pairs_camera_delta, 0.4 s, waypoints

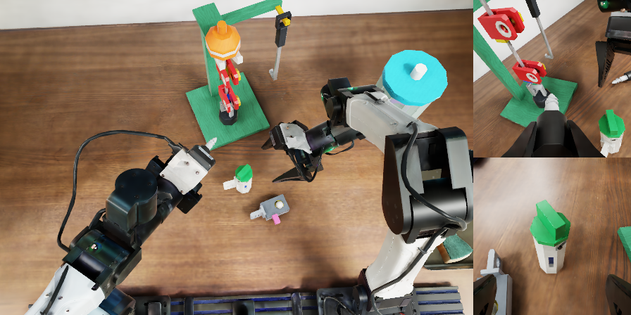R 76 12 834, -80 41 43, -26 -90 36, 77. L -68 -1 707, 49 -60 63, 75 66 3, 22. Camera 890, -1 -36 -93

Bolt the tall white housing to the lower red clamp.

R: position x=-41 y=+31 z=+26 rotation rx=-3.2 ry=-2.1 rz=+0.5 grip=-1 | L: position x=+0 y=+0 z=+0 grip=-22
